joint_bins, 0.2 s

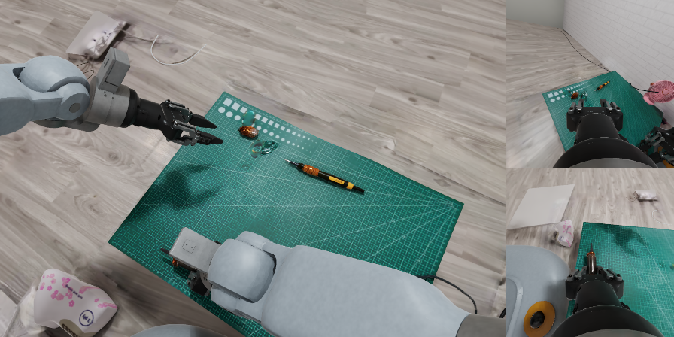R joints -151 -84 79 96 88 -26 -1, 361 148 32, 0 41 -91, 100 0 0, 29. L joints 142 42 -63 -75 -108 2 37, 605 218 128, 39 -68 -62, -66 -68 32, 49. Camera 306 -11 762, 37 18 -91, 41 -91 -1

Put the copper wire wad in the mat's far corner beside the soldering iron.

124 127 126 124 126 130 129 0 134 149 128 155 142 127 136 124
